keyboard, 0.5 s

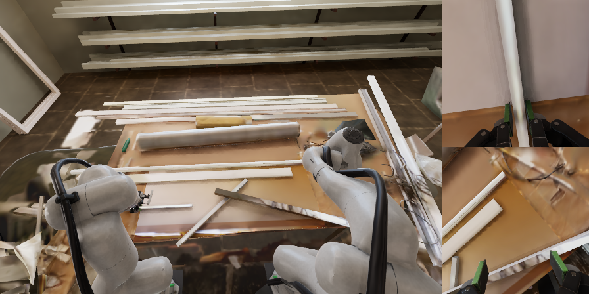R 460 813 574, 7 94 32, 85 11 -52, 88. L -513 1127 495, 0 100 0, 4 0 -100, 23. Camera 1145, -2 76 65, 100 2 0

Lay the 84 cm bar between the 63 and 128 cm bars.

R> d100 f61 w78 k7 e27 j7 L> r37 s1 z2
